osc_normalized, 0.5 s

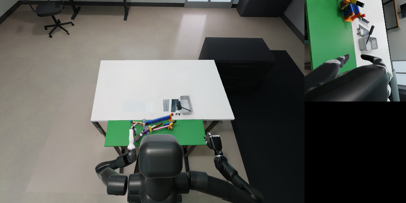R 314 -377 172, 76 39 -52, 61 -14 78, 23, tips 2 91 166, 2 134 185, -10 96 122, -27 101 119, -48 106 117. L 376 92 236, 58 -79 17, 70 60 40, 51, tips -5 92 166, -4 159 173, 7 110 114, 24 113 115, 42 111 114. Camera -88 40 1249, 56 -3 -83, -4 -100 1

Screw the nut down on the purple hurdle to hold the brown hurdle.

[0.000, 0.000, 0.000, 0.000, 0.000, 0.000, 0.45, 0.000, 0.000, 0.000, 0.000, 0.006, 0.001, 0.000, 0.000, 0.000, 0.000, 0.000, 0.000, 0.000, 0.000, 0.000, -0.082, 0.247, -0.579, -0.206, 0.496, 0.343, -0.20, 0.000, 0.000, 0.000, 0.000, 0.000, 0.000, 0.000, 0.000, 0.000, 0.000, 0.000, 0.000, 0.000, 0.000, 0.000]
